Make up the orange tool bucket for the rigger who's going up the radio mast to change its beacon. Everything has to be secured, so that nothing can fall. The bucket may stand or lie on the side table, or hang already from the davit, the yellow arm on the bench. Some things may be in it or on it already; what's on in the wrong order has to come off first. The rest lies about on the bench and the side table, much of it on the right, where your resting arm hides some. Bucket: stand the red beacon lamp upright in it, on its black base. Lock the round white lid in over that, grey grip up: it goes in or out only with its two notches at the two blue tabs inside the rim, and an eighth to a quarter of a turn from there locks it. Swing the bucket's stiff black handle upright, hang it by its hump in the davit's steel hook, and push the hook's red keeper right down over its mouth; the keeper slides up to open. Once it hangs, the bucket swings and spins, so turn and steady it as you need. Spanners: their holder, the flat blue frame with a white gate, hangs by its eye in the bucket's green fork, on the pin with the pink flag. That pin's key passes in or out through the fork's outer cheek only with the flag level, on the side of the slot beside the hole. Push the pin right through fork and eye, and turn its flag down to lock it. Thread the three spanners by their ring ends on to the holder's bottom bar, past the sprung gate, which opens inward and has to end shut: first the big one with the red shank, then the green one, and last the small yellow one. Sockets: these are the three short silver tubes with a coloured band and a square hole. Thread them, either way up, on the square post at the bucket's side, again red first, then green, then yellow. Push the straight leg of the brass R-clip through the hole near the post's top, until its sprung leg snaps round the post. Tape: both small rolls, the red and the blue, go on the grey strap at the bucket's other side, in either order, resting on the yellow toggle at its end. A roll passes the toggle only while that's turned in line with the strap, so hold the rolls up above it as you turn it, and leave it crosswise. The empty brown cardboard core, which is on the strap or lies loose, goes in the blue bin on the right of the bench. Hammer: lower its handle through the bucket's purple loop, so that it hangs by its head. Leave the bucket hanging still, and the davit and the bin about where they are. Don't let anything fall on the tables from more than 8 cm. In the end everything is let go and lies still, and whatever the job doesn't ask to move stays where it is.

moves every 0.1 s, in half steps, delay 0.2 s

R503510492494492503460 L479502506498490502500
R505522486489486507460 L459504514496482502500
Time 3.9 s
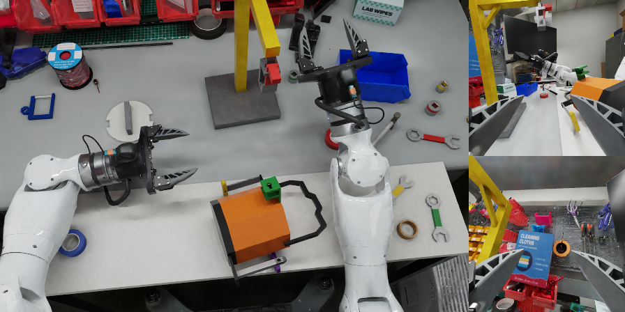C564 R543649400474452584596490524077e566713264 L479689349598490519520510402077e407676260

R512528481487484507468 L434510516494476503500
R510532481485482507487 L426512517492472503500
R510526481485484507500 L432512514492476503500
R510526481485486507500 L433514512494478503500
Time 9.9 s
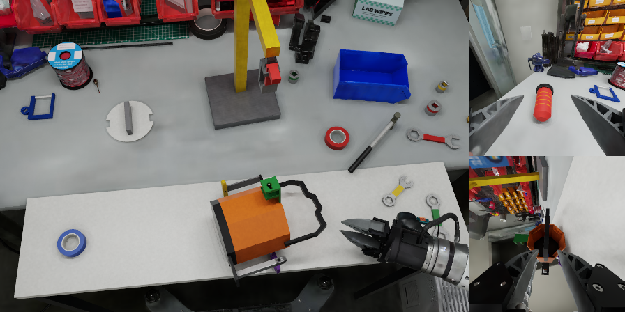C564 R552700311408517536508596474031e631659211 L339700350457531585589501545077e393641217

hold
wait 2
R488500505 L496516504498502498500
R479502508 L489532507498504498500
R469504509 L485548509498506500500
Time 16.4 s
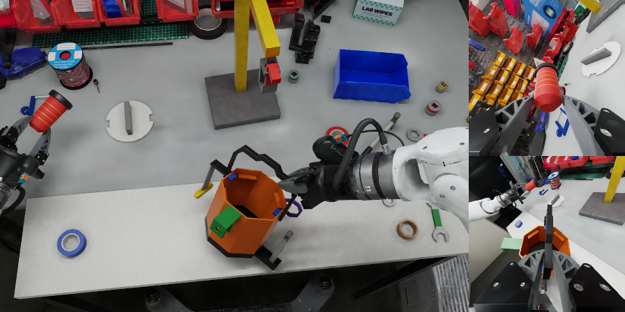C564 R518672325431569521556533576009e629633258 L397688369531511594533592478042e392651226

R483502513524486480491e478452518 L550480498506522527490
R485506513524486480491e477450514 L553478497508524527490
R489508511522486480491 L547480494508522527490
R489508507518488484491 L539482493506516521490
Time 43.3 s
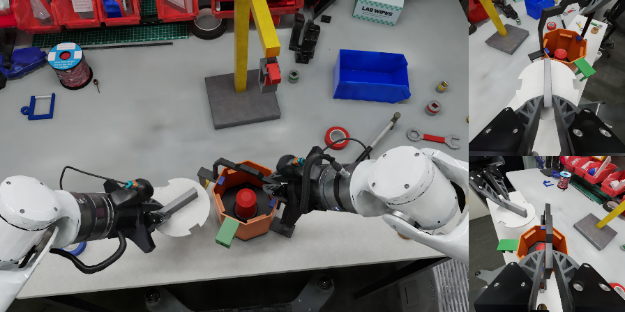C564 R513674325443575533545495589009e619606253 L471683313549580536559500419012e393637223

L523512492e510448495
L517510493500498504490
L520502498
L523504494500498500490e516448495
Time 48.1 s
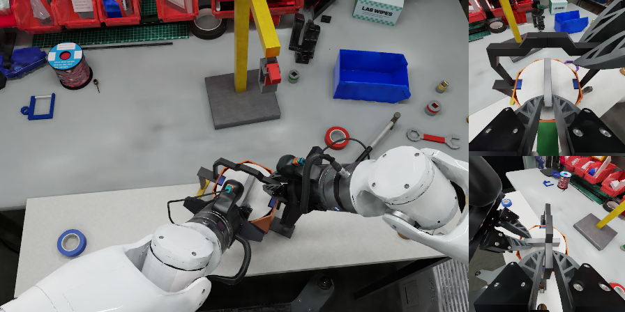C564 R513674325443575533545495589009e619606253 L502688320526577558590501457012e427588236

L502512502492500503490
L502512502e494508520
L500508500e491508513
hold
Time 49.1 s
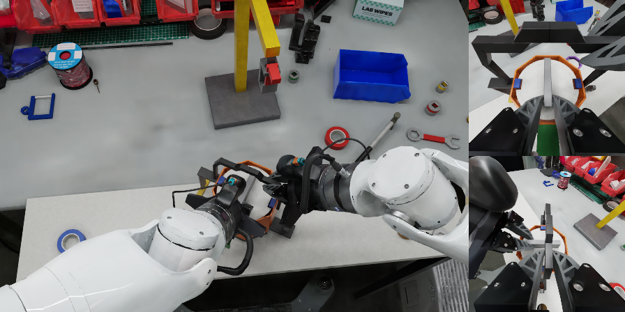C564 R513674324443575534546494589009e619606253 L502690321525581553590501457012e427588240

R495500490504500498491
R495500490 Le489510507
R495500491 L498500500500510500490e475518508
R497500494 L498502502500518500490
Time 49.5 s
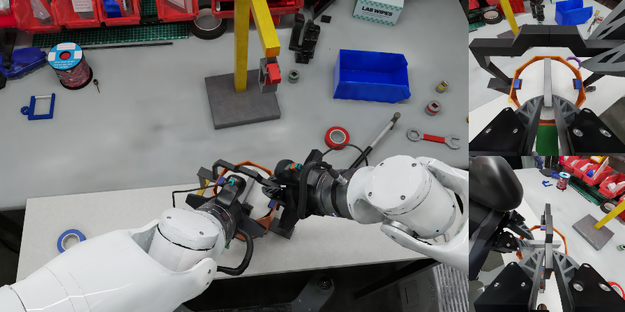C564 R513674323444574537546491588009e619606252 L502690320525581553590501456012e425590240

R496500496 L498500504500526498490
R496500496 L496500504500532498490
R496500498 L493500505498532498490
R496500498 L495500508498532498490
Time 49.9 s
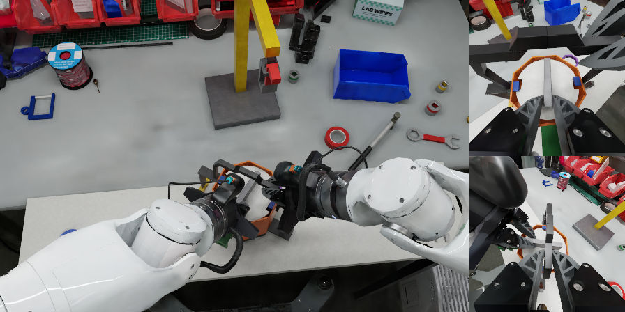C564 R513674323444575537546491588009e619606252 L501691321534581548580502440012e420594241

L495500508498532498490
L495500508498532498490
L495500508500532498490
L495500508500532498490e484528523
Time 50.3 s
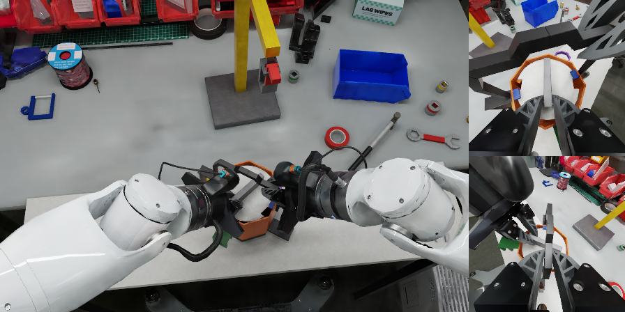C564 R512674323444574536546491588009e618606252 L500691322546581536560502420012e413601244

L497500508498532498490
L499500510498532498490
L499500510500534500490
L499500510500534500490
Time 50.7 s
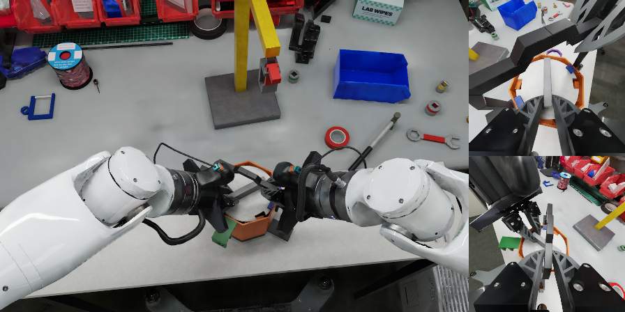C564 R512674323444574536546491589009e618606252 L499691324553581525541501409012e412605248

L501500510500534500490
L501502510500534500490
L503502508500518500490
L504502504
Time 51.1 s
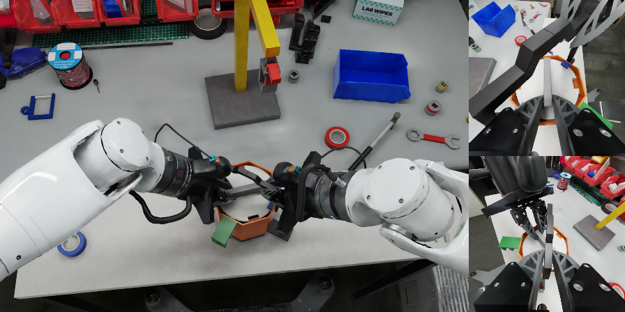C564 R512674323444574536545491589009e618606252 L498691325558581511516501401012e414605254

L504500502
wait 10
L502500502500500500514
L502500502500500500506
hold
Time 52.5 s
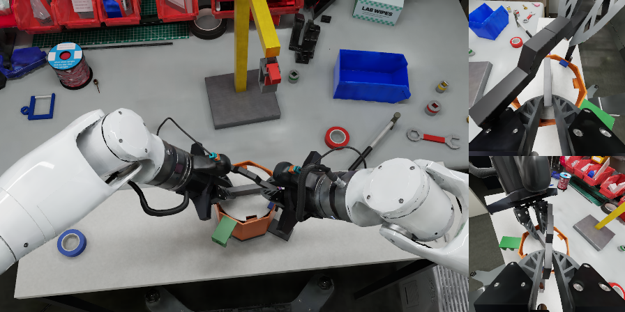C564 R512674323444574536545491589009e618606252 L499691325558581509515501401014e416605256

hold
hold
hold
hold
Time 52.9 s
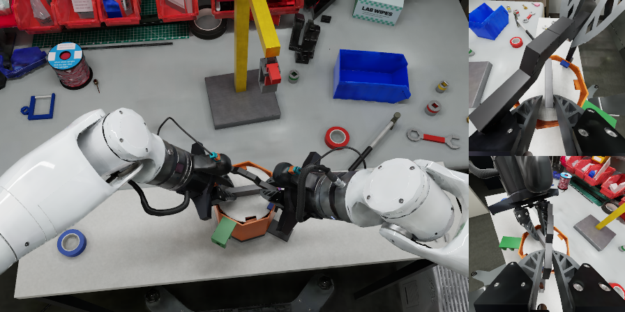C564 R512674322444574536545492589009e618606252 L499691326558581509515501401018e415605255

L494490497
L486480495
L469462485500492500500
L458452478502486500500
L473460484502490498500
L477454488510492499500
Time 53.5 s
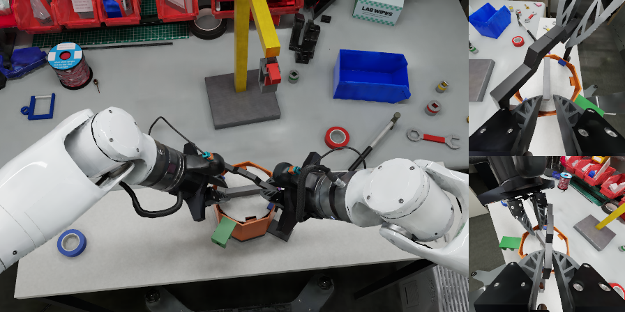C564 R512674322444574536545492589009e618606252 L494685323557582512520501402018e413605250

L469444485516488499500
L481450492516492497500
L498456502522502498500
L505460509530506501500
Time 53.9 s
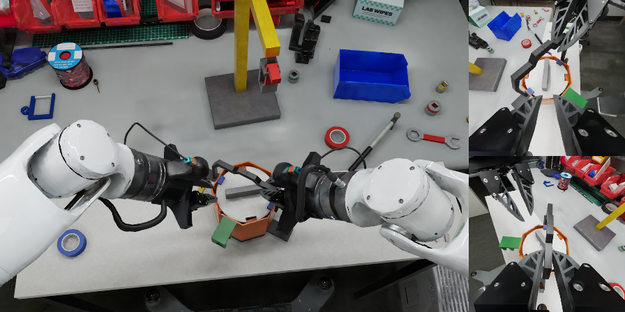C564 R512674323444574536545491589009e618606252 L489676321556580522526508404018e407607239

L511454511536508499500e473534465
L511452511536508499500e473538469
L513452511534510497500
L513454511536510499500
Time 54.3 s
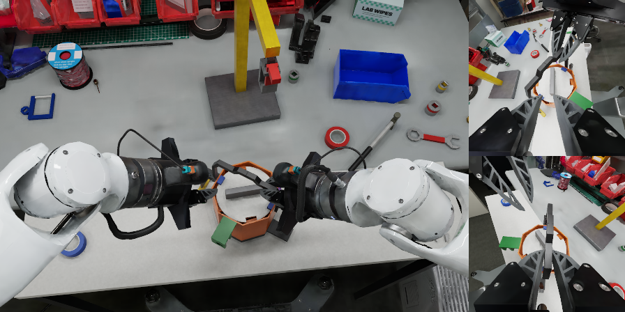C564 R512674323444574536545491589009e618606252 L490669323557574537521531407018e403611232

L511456511536508499500
L513454509534510499500
L511454511534508499500
L511456511536508501500
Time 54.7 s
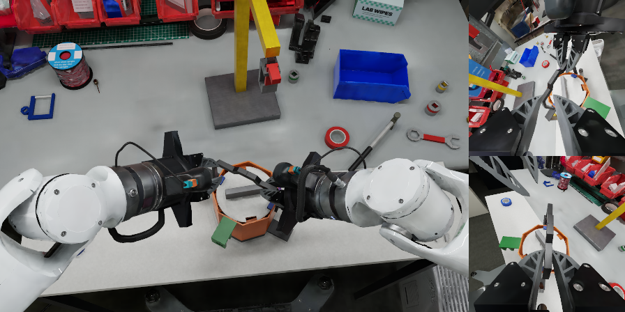C564 R512674323444574536545491589009e618606252 L493660326560562551514554417018e399618227

R502494500 L513456509536510499500
R502488500 L511456509534510499500
R500480502 L511456509534508499500
R497472506502498502491 L511456511534508499500
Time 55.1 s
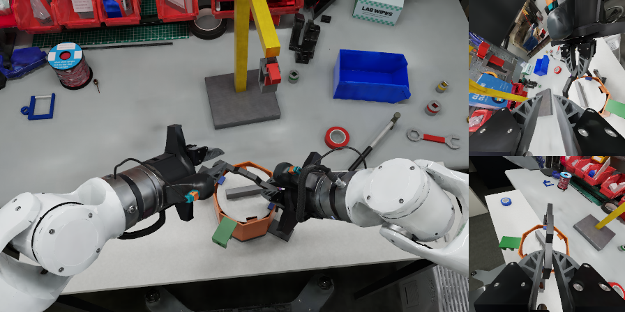C564 R513674322444575536545491589009e618606252 L495651329563548561508574433018e396625225

R501464516504494502491 L511458509534510499500
R506464525504490502491 L511458509534508501500
R507464529502490502491 L511458509534508499500
R508468527500490502491 L511458509534510499500e494532503
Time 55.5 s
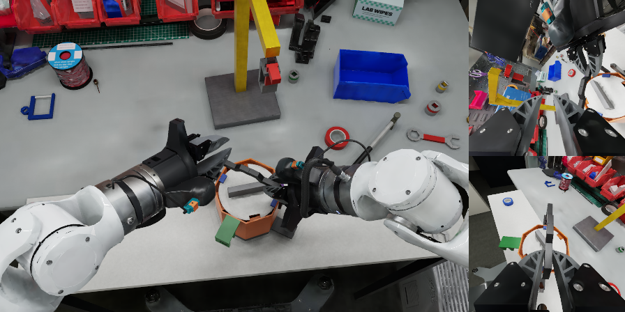C564 R514669325443575533540490591009e618606252 L498640331567529568504590457018e394632224

R508468527502488502491 L511460511532508499500
R507468529502488504491 L511464511532508501500
R500476518502494504491 L515466513532508501500
R497486508 L516466518532508501500
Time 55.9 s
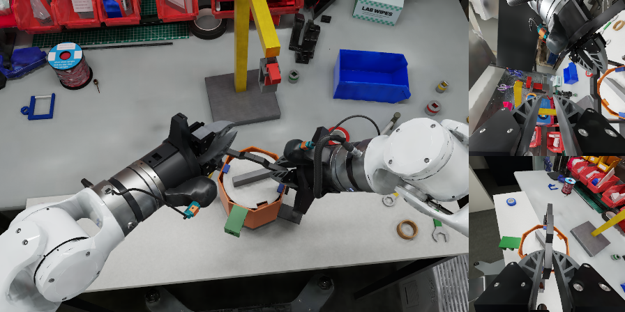C564 R516665329440575529533490594009e618606253 L500632333571514569501598479018e394634225

R496492500 L509488513518504502500
R496492500 L513502515506502503500
R496492500 L520496518506502501500
R496492500 L520500520
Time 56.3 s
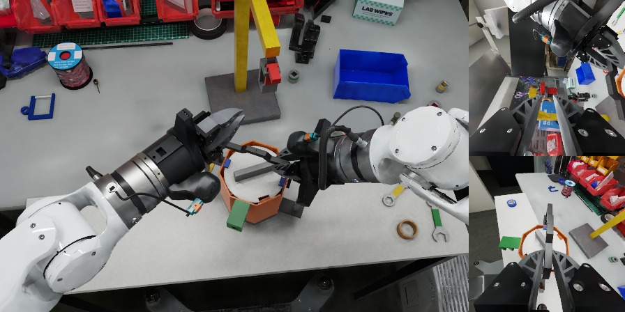C564 R516664330440575529533490594009e618606254 L503626336574503567502600494018e395631227

R496492500 L519506516502502502500
R496492502 L515502511504502502500e506482519
R496494502 L511504511e505488516
L509502513502500502500
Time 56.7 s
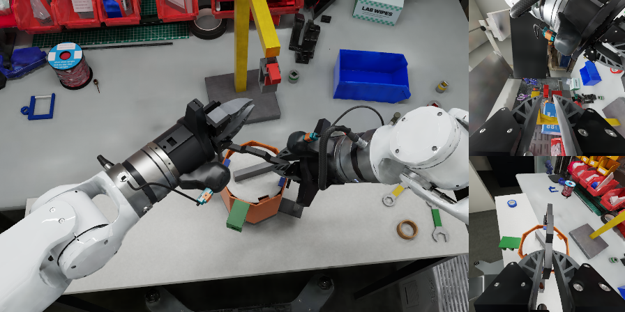C564 R516663330440574529532490594009e618606254 L507625339575500566501600498018e397624230

L509502511
L511500509504500500500
L507500509
L502506504
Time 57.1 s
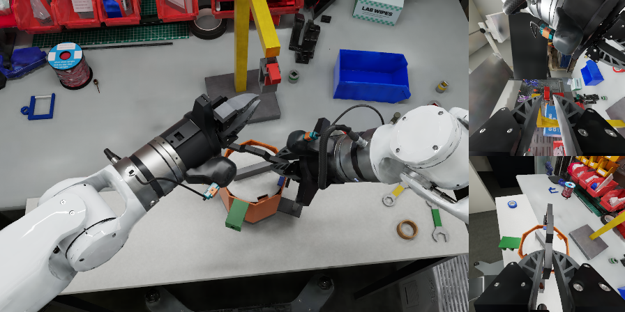C564 R516663330439574529532490594009e618606254 L509624341575499566501600501018e398621232

hold
hold
hold
R503496508500496500491 L505502507500500500510
R505490516498494500491 L511502513500500500510
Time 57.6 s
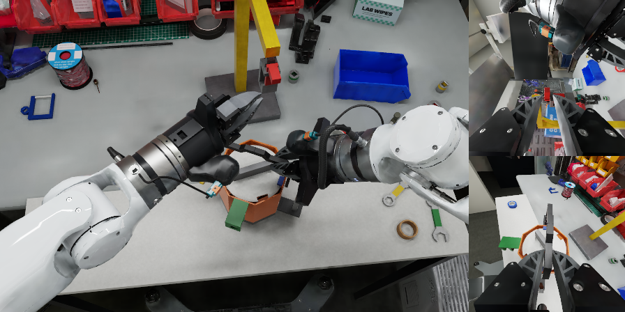C564 R516663330439574529532490594009e617605254 L509624342575499566501600501018e399620234

R509484529498492500491 L516502520500500502506
R511480535500488500492 L520504524
R511478537500488500491 L524506524498498502500
R511478537500488500492 L524508524
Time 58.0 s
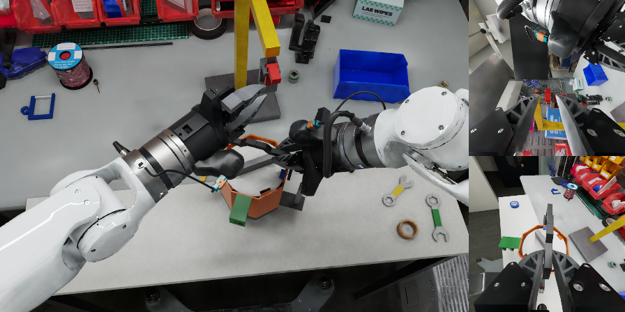C564 R517659335437574523524490597009e614604258 L512624346575499566501600501027e401616237

R506488523500494500492 L517506514
R506490523498496500492 L513506513
R506490519498492500491 L515502515
R508488523500492500491 L515502515
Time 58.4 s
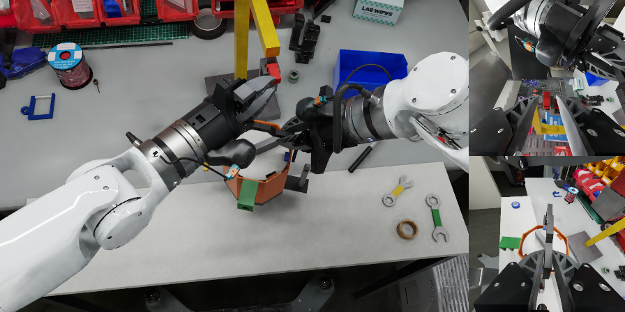C564 R518657340436575519518491598009e611602261 L515625349575499567500600500028e404612241

R505492514 L509504509
R503494510498498500492 L504502504
R503494510498496500491
R503494512500496500491
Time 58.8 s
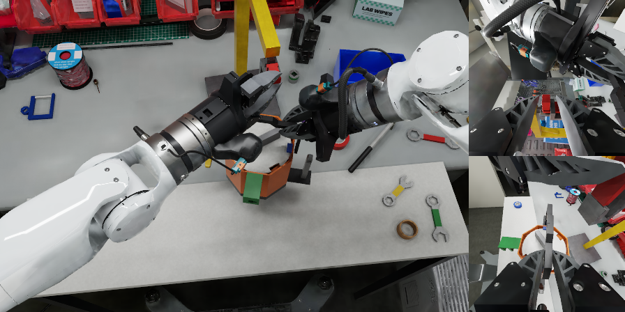C564 R519655343435574516514491599009e609602264 L517625351575500567500600500028e406610244

R503494512500496500491
R505494510498496500492
R503494510
R501496506
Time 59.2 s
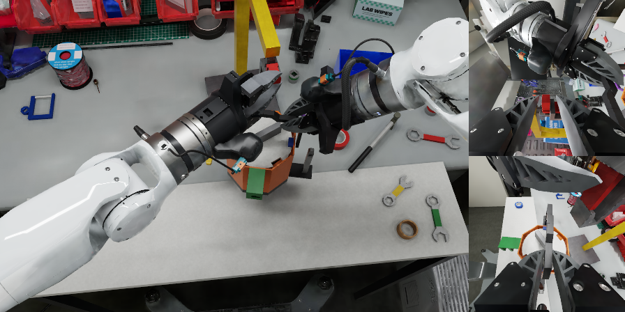C564 R520653345435575514511491599009e607601266 L517625351575500567500600500028e406610244

hold
hold
hold
hold
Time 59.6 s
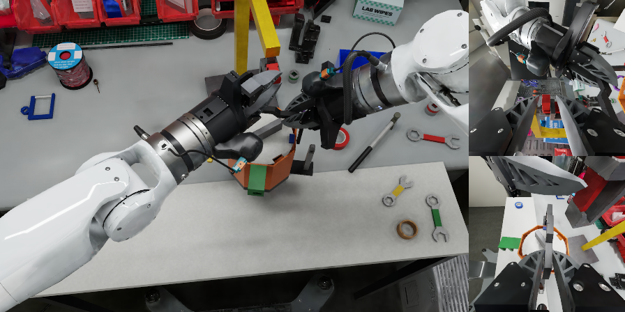C564 R520653346435575514511491599009e606601267 L517625351575500567500600500028e406610244

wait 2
L500500500500498500472
L500500500500498500472
L502504496500502500487
L502506496500502500489
L502504496500502502489
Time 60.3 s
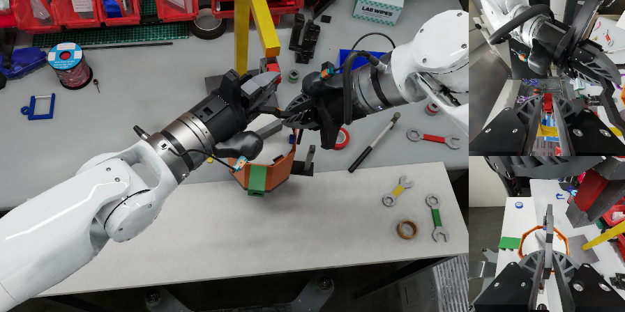C564 R520653346435575514511492599009e606601267 L517624351574499567501600501012e406610244

L502504496500500502489
L500500496498506502490
L500496496498514500490
R500490500502498502492 L496492496500520500490
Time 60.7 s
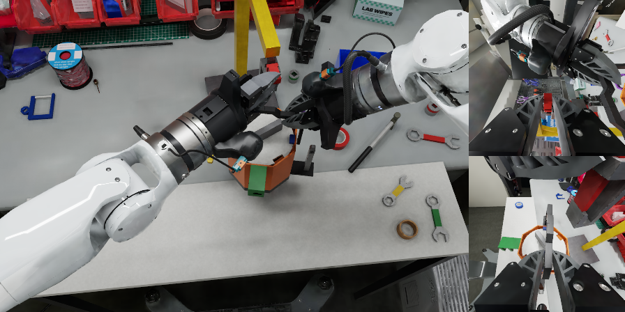C564 R520653346435575514511492599009e606601267 L517624351576500565500600500012e406610244

R502480502 L496490496500522500490
R503468506504498502492 L494486495500524500490
R503462508 L496486496500524502490
R501472506 L498494500500514502490
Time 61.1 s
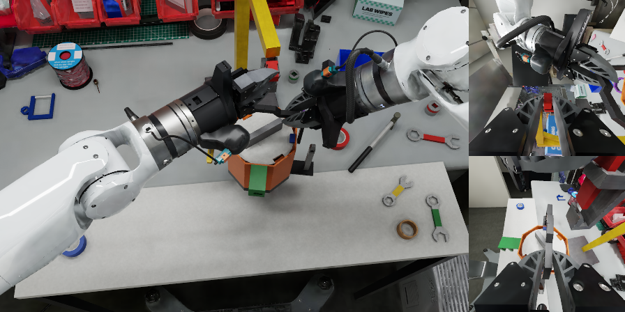C564 R520649346434574513509491599009e606601267 L516621350586499552501600500012e406611246

R501478506504500502492 L498496500500512502490
R501478506 L498494498500514500490
R501476506 L498494500500514500490
R501484506 L500498500500508502490
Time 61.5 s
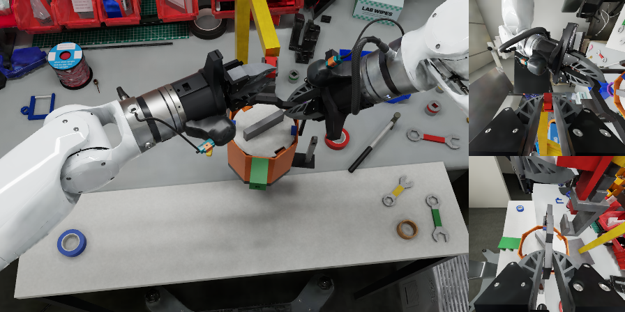C564 R520645347433573514509490599009e605600267 L515619350590499544501600500012e407611248

R502488504
R502486504
R501484506
R501482506
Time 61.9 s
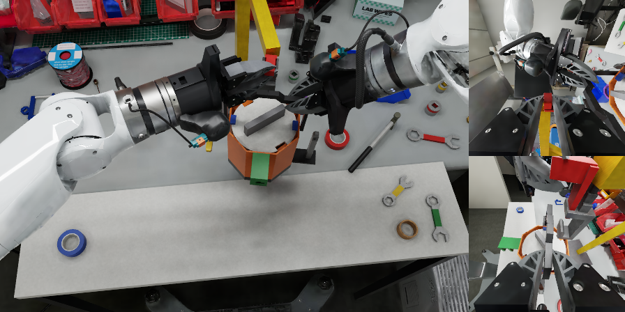C564 R521642348433573514509490599009e604599267 L515619350591500541500600500012e407611250

R500488504
R500494502
hold
hold
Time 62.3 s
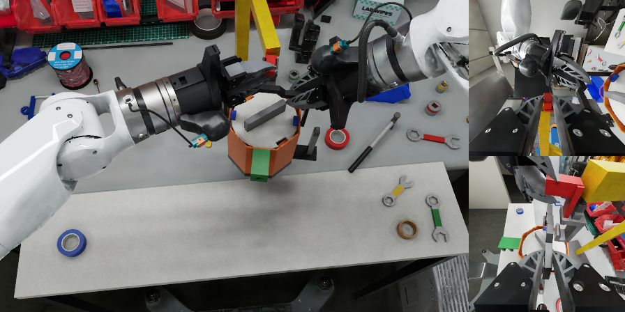C564 R520640348433573514509489599009e603599267 L515619350591500541500600500012e408611250

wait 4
R499498506
R499496512500502500492
R500498518
R502500520
R502504522
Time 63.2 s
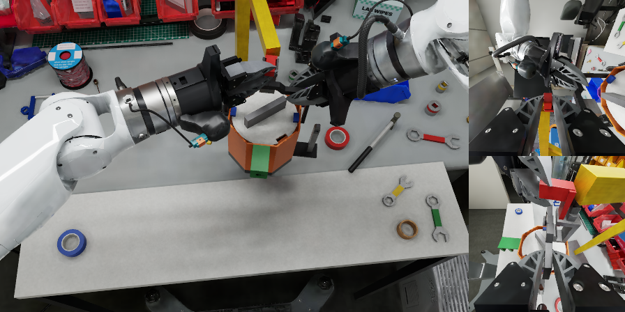C564 R521639350433573515510489599009e602598269 L515619350591500541500600500012e408611250

R502504524
R503512516
R501518508
R502514502
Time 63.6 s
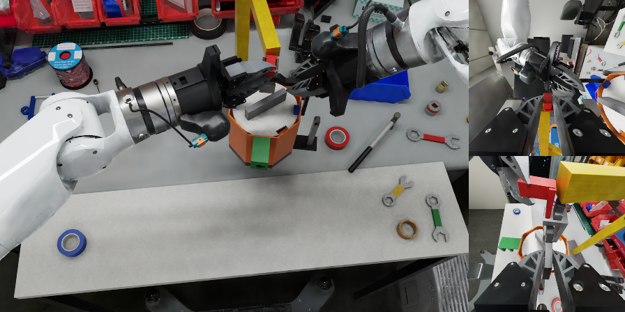C564 R521639354433573515510489599009e600599271 L515619350591500541500600500012e408611250

R502516500
R502518500
R502518500
R502518500
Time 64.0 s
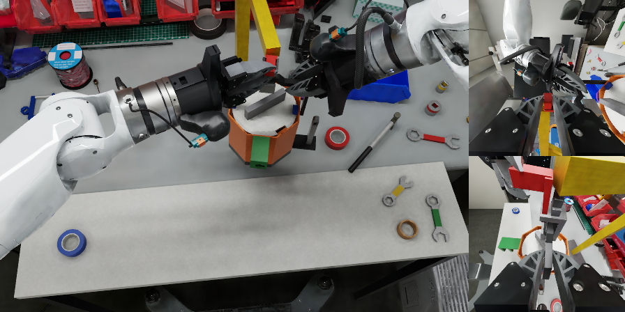C564 R521642355433572515510489599009e600599272 L515619350591500541500600500012e408611250

R502518500
R502516500
R502510500
R502506500
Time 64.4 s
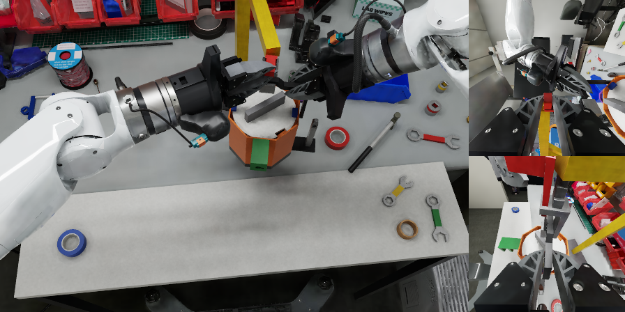C564 R521644355433572515510489599009e601600272 L515619350591500541500600500012e408611250

R502506500
R502506500
R502504500
hold
hold
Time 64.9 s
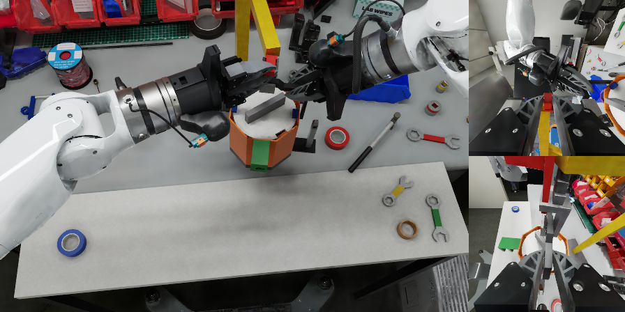C564 R521644355433573515510489599009e601600272 L515619350591500541500600500012e408611250

hold
R500500500498500498540 L500506500
R500500500498500498540 L500512500
R510492497500500498540 L500518500
R521486494498500500523 L498524500
R541474490498502500509 L498520500
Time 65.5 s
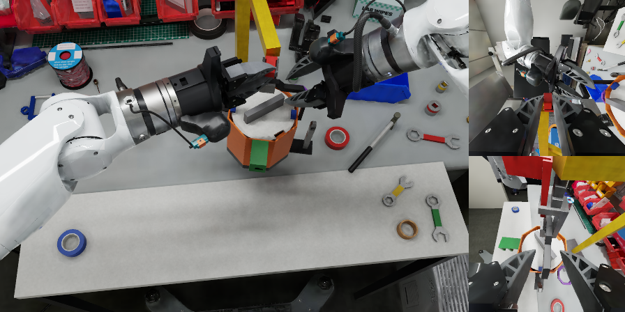C564 R522642354433572514509489599055e601600271 L516621350591500541499600501012e407612250

R556468483 L500516500
R543474488 L500512500
R546494484500504498500 L498512500
R561508473498506496500 L498512500
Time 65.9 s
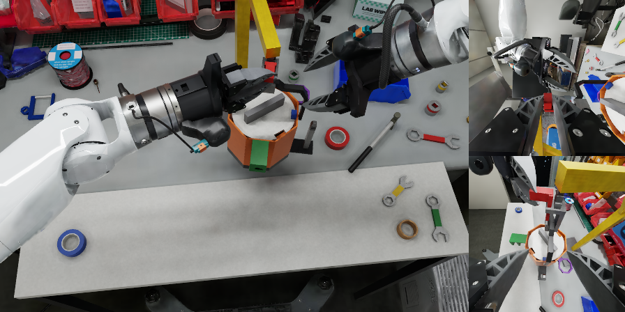C564 R531636351432572515510489599060e605600266 L515624350591500541499600501012e407613250

R563510468496506496500 L500512500
R549530470496508496500 L500508500
R543552472494512495500 L498506500
R543562468492512495500 L498506500
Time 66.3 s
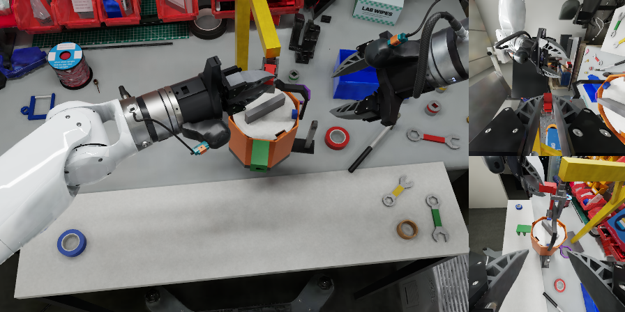C564 R542639346435574518516490598060e612602260 L515624350591500541500600501012e407613250

R526542478496506498500 L500506500
R526542478496508498500 L500506500
R536554475495512493500 L498506500
R543562470492512495500 L498506500
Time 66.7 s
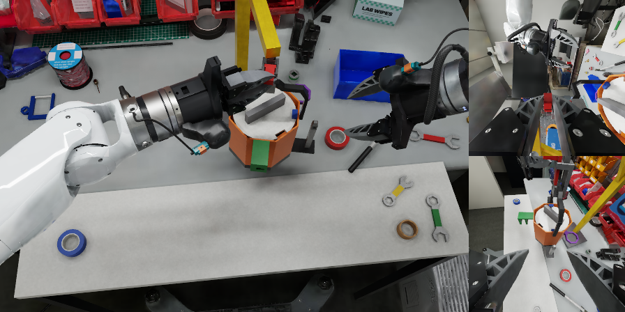C564 R547647343437575521522492597060e618606254 L515624350591500541500600501012e407613250

R526540478496506498500 L500506500
R526542478496508498500 L500506500
R536552475494510495500 L500506500498496500490
R541560470494512495500 L500506500498494500490
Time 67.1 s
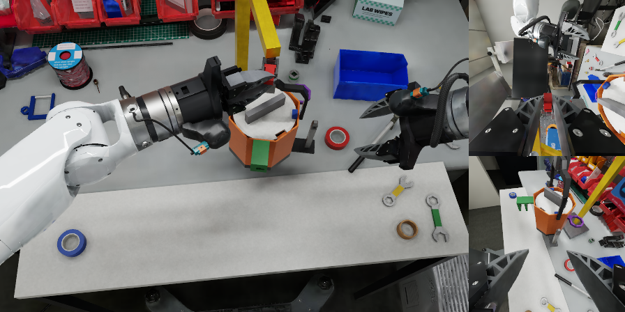C564 R554656339440577523529493596060e624613248 L515624350591500541500600501012e407613250

R524540478496508496500 L498506500
R522538478496506498500 L500506500500494500490
R536552475494510495500 L500506500500490500490
R539560469494512497500 L500506500498490500490
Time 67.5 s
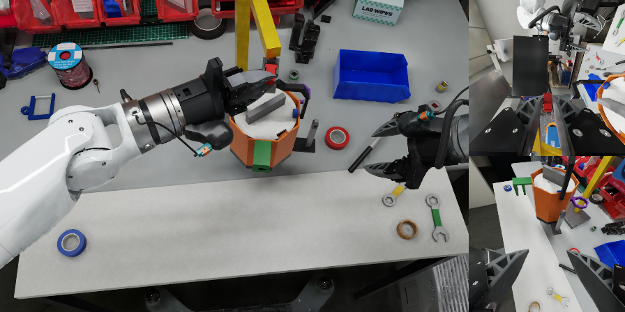C564 R561665335444579526535495593060e629621242 L516624350590499544500600501012e406613249

R522538478496508498500 L498506500
R520534478496506498500e506518472 L498506500498496500490
R536548475496510496500e502502456 L500506500500494500490
R545560472494514495500 L500506500500492500490
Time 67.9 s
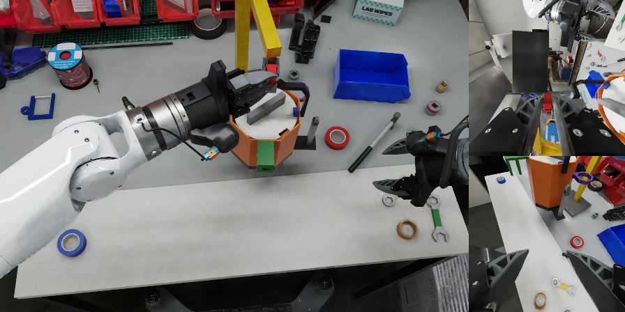C564 R567673330447580527541497591060e632629237 L516624350587499549500600501012e406613248

R530540479496508498500 L498504500
R530542477494508495500 L498504500498496500490
R537554473494512495500 L500506500498494500490
R543562468492514495500 L500506500498492500490
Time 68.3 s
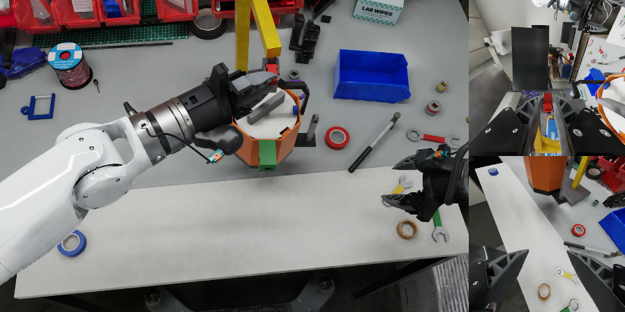C564 R574682327450581529548498588060e632627229 L516624350585499552501600501012e405613247

R530544475494508495500 L498504500
R530544475494508495500 L498504498498496502490
R539552471494510495500 L500506500498494502490
R541558468492512495500 L500506500500494500490e494508497
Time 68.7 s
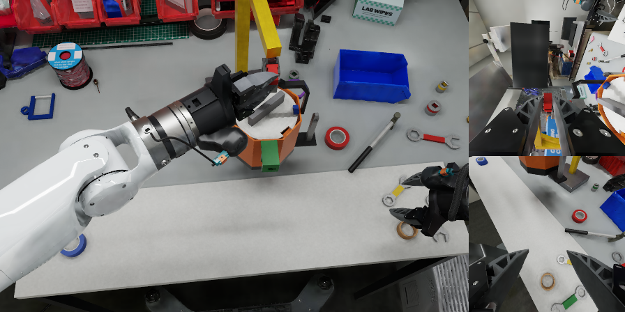C564 R581691322454583531554498584060e630624222 L517624350583499556500600501012e405613246

R528542476494510497500 L500506498e494510499
R522536478496508498500 L498506500
R522534480496506498500 L498504500
R520534480494506497500 L498504500
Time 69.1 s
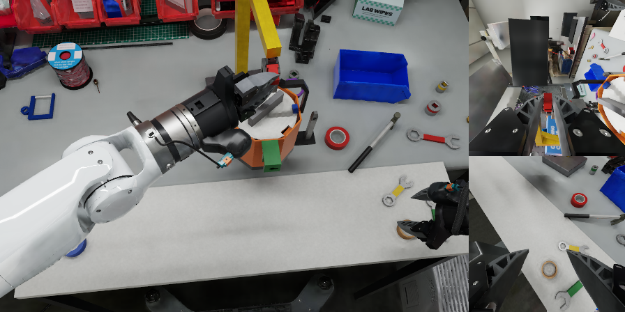C564 R588700318458585533560499580060e628621218 L517624350581499558500600501012e405613245

R518528484496504498500 L498504498
R514524483496504498500 L498504498
R513520485 L498504500
R511516487 L498504500
